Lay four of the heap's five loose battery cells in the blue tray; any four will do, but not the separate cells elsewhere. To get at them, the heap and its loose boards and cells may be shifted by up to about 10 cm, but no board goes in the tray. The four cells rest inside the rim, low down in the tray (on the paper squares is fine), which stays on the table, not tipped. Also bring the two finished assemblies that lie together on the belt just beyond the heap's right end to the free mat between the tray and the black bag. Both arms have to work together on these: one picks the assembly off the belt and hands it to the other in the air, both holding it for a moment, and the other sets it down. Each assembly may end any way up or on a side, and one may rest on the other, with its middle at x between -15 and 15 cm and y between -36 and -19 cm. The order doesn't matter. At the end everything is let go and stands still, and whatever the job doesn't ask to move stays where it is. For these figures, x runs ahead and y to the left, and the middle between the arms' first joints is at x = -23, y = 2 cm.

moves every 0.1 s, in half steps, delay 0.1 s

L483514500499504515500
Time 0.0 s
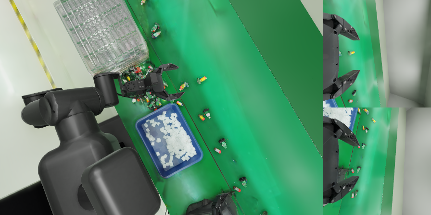C586 R579705170564559550562500421108e465693126 L527707298593528522523501403108e385680261

L465526502499508532500
L453528505499510540500e490486565
L449528504500510545500e505498575
L450526508502512546500
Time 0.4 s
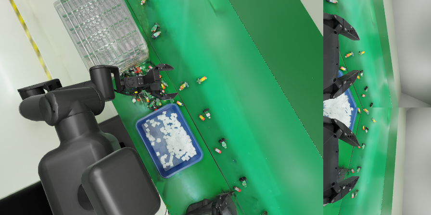C586 R579705170564559550562500421108e465693126 L517716297582556515515504401108e386680269

L455520511501512541500
L454522512501510541500
L455524511501510543500
L457524511500512545500
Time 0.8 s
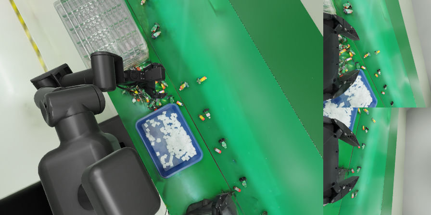C586 R579705170564559550562500421108e465693126 L506723296562578507505505400108e395683285

L440536522502512556500e568404713
L419544522499516570500e580348739
L399548530498516583500e605304746
L387550542502514591500e621300714
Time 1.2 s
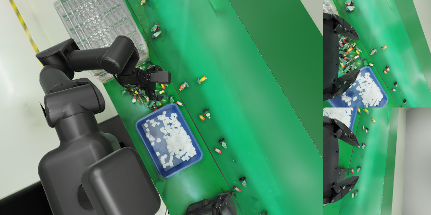C586 R579705170564559550562500421108e465693126 L501729292544590499493502400108e406673308

L381550559506508590500e628346652
L401538569512502569500e593406581
L435524552509500544500e560454538
L481510523504500517500
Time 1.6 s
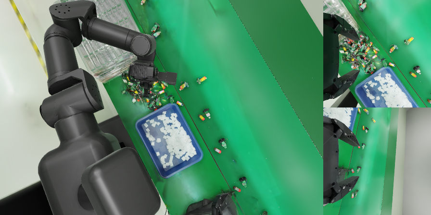C586 R579705170564559550562500421108e465693126 L484737299501600500487500401108e421655329

hold
hold
hold
hold
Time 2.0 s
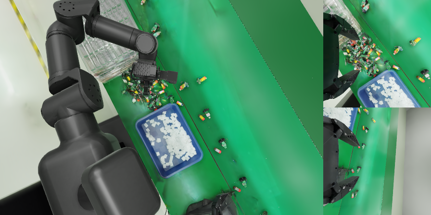C586 R579705170564559550562500421108e465693126 L484737299500600500487500401108e423654330

L506500500495504492460
L510500502489508483460
L508496507488510482460
L505498504489510483460e463418513
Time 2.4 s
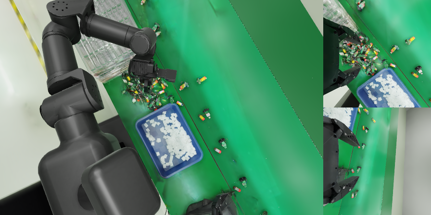C586 R579705170564559550562500421108e465693126 L487737299509599493482494402072e418650330

L507500503490510481462e469394520
L501500503491514484472
L501504496489514485485
L504504500489512483495
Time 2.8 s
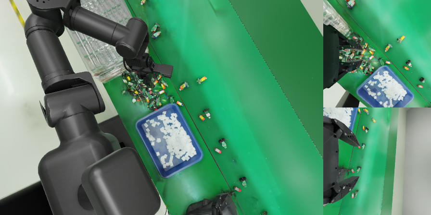C586 R579705170564559550562500421108e465693126 L490737300522596484473490404036e410642329

L513504501493514484500
L517506500495516485500
L518510503500520489500
L516514502502520494500
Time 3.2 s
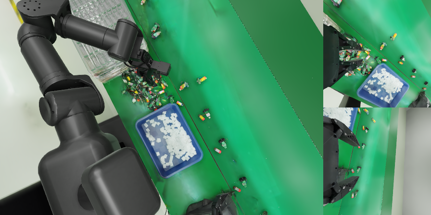C586 R579705170564559550562500421108e465693126 L494737301531592477460491409035e405643327

L516516504506518500500
L515518506509516505500
L517516506512516509500
L515516512515516510500
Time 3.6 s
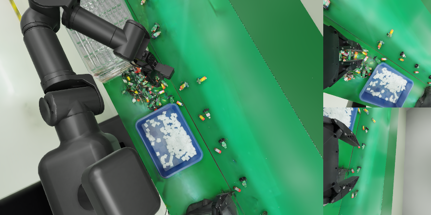C586 R579705170564559550562500421108e465693126 L498740301527593477451494413035e416635332

L509520514520518516500
L509524505520518521500
L514526503521518523500
L512528502524516526500
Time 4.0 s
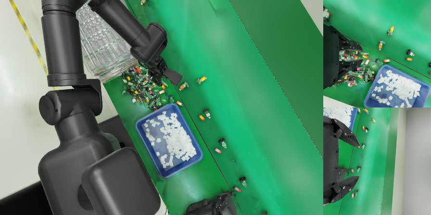C586 R579705170564559550562500421108e465693126 L501744303512599490441499420035e447617335

L510522502520514521500
L511516500512510513500
L501510503505504508500
hold
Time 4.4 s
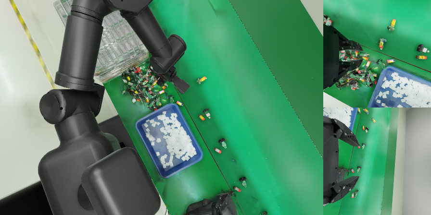C586 R579705170564559550562500421108e465693126 L503748304501600500435500424035e466615331

hold
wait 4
L499508504491496512509
L495516509482490523509
L500524517482488523507
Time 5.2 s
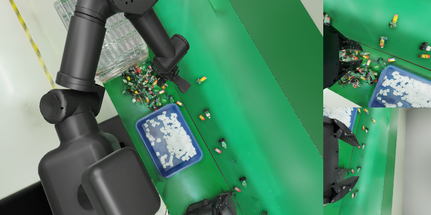C586 R579705170564559550562500421108e465693126 L501749304490599492439488422040e469617329

L496530516482488523500
L494532510489492517500
L495534507495496509500
L492528499
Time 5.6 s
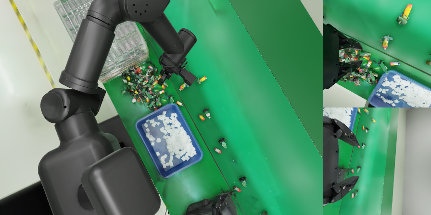C586 R579705170564559550562500421108e465693126 L500755306479596482446473420043e474621327

L491524501
L494516500
L495510502
L499506502
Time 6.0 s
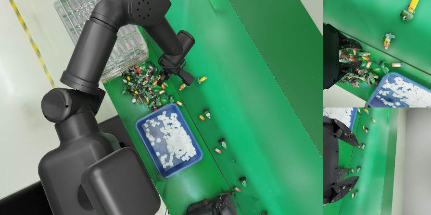C586 R579705170564559550562500421108e465693126 L499758305478596481446472420043e475624327

L501502503
hold
hold
L501502503500500500460
